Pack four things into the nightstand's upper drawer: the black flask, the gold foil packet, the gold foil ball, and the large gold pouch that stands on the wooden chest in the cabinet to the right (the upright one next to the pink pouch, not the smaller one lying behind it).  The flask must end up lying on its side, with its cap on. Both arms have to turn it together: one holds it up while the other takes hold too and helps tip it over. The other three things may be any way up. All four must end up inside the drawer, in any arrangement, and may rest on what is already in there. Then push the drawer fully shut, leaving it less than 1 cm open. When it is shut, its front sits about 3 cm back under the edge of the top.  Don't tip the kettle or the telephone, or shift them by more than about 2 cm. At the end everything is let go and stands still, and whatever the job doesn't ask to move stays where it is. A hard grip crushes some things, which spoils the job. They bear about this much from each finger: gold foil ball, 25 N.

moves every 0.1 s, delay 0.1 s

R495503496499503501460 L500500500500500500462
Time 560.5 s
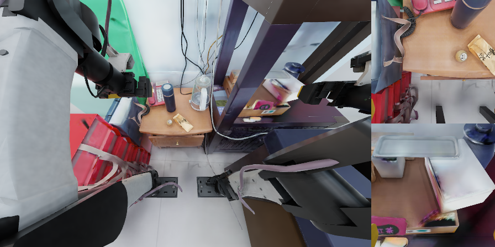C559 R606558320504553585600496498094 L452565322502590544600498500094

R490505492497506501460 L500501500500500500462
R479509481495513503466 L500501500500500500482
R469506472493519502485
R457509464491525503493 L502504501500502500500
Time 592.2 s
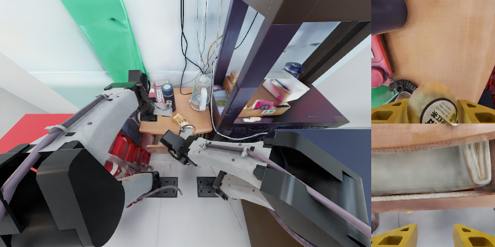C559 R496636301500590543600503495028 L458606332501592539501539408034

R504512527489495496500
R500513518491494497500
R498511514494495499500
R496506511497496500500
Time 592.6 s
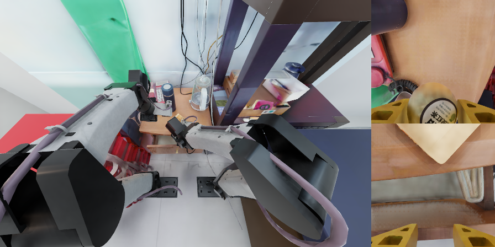C559 R499640307503594534600499495028 L458606332501592539501539408034

R496502510498497500500
R496500509
R496500509
R498500508
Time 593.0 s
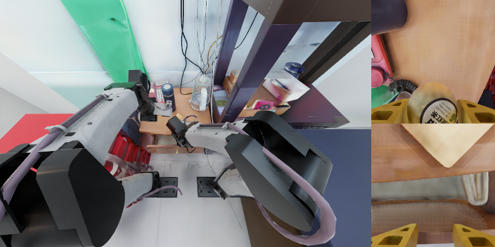C559 R498640308502595532600499498028 L458606332501592539501539408034

R498500508
R499500506
R500501503
R500501501
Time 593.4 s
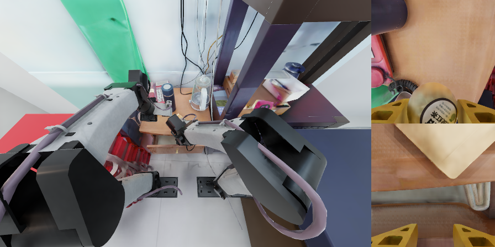C559 R498640310502595532600499498028 L458606332501592539501539408034

hold
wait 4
R500503500
R500506500
R500513500
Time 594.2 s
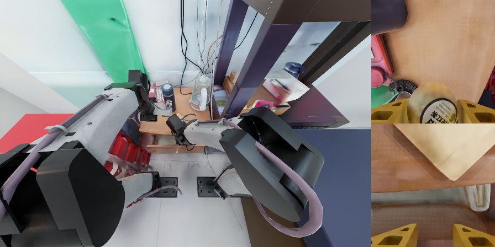C559 R498641310502595531600498499028 L458606332501592539501539408034

R501519499
R504523492
R508526484497500498500
R508522475496500497500
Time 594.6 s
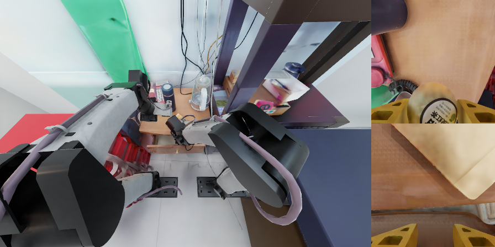C559 R496645312500594533600501499028 L458606332501592539501539408034

R507517470495500498500
R504512464492501499500
R504510459490501499500
R503509450485501501500
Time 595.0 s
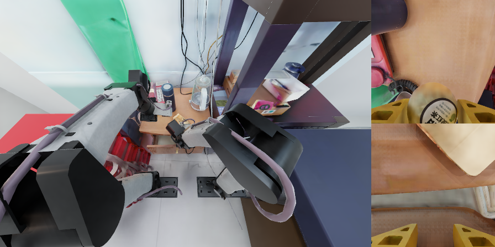C559 R497648309503594533600498499028 L458606332501592539501539408034

R504511443480501501500
R504512443479501502500
R504512444479501502500
R504511449482501502500
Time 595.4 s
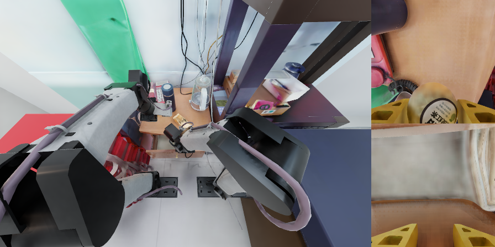C559 R497647300504597523600497498028 L458606332501592539501539408034

R504511452484501502500
R504510458486501502500
R504510462488501502500
R505509467489501502500
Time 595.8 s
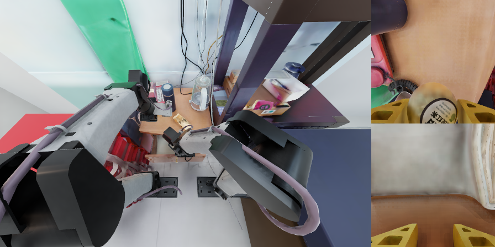C559 R497648294503599517600497499028 L458606332501592539501539408034

R505509470490501501500
R505509472490501501500
R505508473490500501500
R506508474491500501500
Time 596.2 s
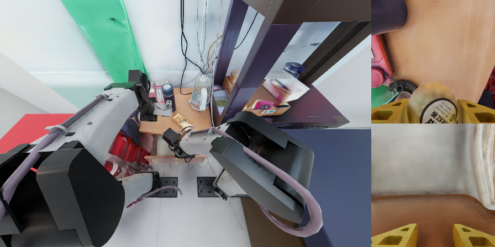C559 R496648292503599516600498498028 L458606332501592539501539408034

R506508473491500501500
R505508476491500501500
R505507482492501500500
R503504490495501500500
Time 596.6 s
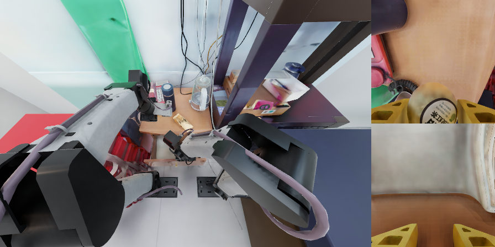C559 R497649287501599510600499498028 L458606332501592539501539408034

R501502497
R501502499
R501502499
R502502499
R501502499
R501502499
R501501499
R501501499
R501502499
R501502499
R501501499
R502500501
R502498502500500499500
R503490506504498500500 L500505494
R505481511507497500500 L501510488
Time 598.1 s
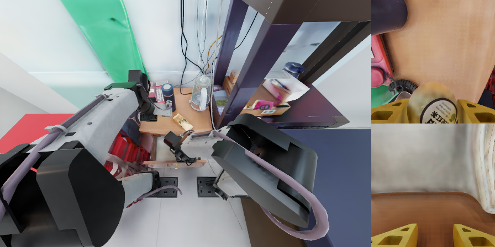C559 R497649286501600508600499498028 L458606332501592539501539408034

R509466518515494501500 L501521474
R509454527523490502500 L502529463
R512440536531487503500 L502536454
R517430544536486502500 L503539450
